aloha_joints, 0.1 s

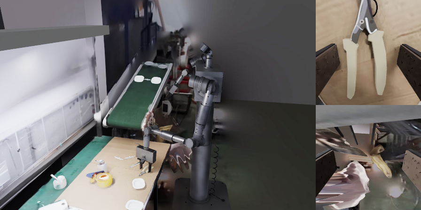R joints 65 -106 -59 -142 30 86 -8, 295 -454 324, 55 -3 -83, -3 -100 2, 78. L joints 75 104 -66 -79 -8 84 -105, 374 321 18, 4 7 -100, 90 -43 1, 67. Camera 88 1769 1053, 13 -93 -34, -99 -13 0
[1.308, 1.820, -1.148, -1.381, -0.137, 1.472, -1.826, 0.86, 1.130, -1.847, -1.035, -2.480, 0.529, 1.501, -0.143, 1.00]

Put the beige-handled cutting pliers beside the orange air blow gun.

[1.308, 1.824, -1.145, -1.379, -0.132, 1.470, -1.831, 0.87, 1.129, -1.845, -1.027, -2.478, 0.537, 1.501, -0.145, 1.00]
